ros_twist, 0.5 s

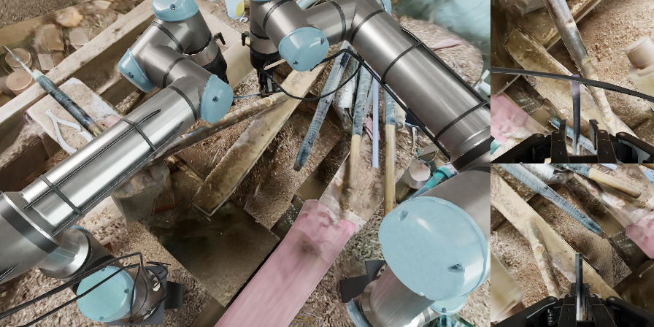R 500 -2 311, 0 0 -100, -99 -16 0, 11. L 487 94 308, 4 -27 -96, 99 17 0, 36. Camera -17 48 968, 42 1 -91, -2 -100 -2

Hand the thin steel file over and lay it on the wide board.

right_twist: {linear: {x: 0.000, y: -0.001, z: 0.000}, angular: {x: 0.00, y: 0.00, z: 0.00}}
right_gripper: {position: 0.000}
left_twist: {linear: {x: 0.000, y: 0.001, z: 0.000}, angular: {x: 0.00, y: 0.00, z: -0.01}}
left_gripper: {position: 0.000}
